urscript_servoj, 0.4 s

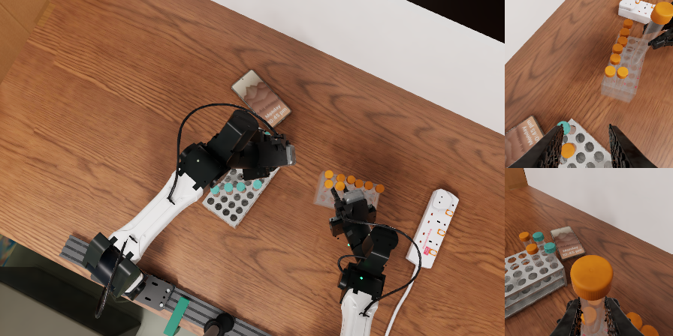R joints 6 86 45 17 -37 -18, 405 -109 207, 68 66 -33, 71 -70 4, 15. L joints -18 97 87 -39 29 33, 409 42 261, 43 -61 -66, -85 -52 -8, 32. Camera 159 -11 1470, 16 8 -98, 44 -90 0
servoj([0.0969, 1.4927, 0.7864, 0.2896, -0.6404, -0.3059]) # right
rq_move(213) # right
servoj([-0.3102, 1.6846, 1.5243, -0.6775, 0.5001, 0.5774]) # left
rq_move(162) # left

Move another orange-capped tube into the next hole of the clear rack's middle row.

servoj([0.0935, 1.6293, 0.7432, 0.4511, -0.5817, -0.2666]) # right
rq_move(228) # right
servoj([-0.2485, 1.6682, 1.1321, -0.2108, 0.1687, 0.1690]) # left
